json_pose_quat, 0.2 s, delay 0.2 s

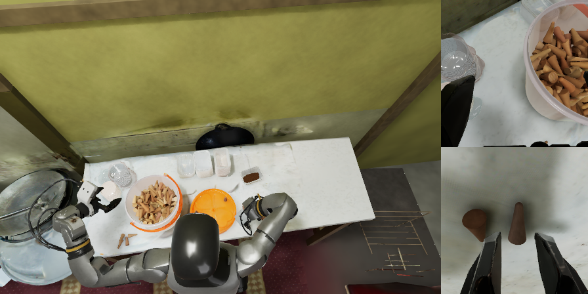R 237 -220 28, 19 -33 -93, 85 52 -1, 26. L 230 342 266, 68 -42 -59, -49 -87 5, 82. Camera -88 -49 1114, 52 -1 -86, -1 -100 0
{"right": {"position": [0.237, -0.220, 0.028], "rotation": [0.165, 0.478, 0.857, -0.100], "gripper": 0.026}, "left": {"position": [0.230, 0.342, 0.266], "rotation": [0.137, 0.867, -0.216, 0.429], "gripper": 0.082}}

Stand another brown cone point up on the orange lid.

{"right": {"position": [0.240, -0.225, 0.022], "rotation": [0.168, 0.481, 0.854, -0.103], "gripper": 0.024}, "left": {"rotation": [0.138, 0.866, -0.216, 0.429]}}
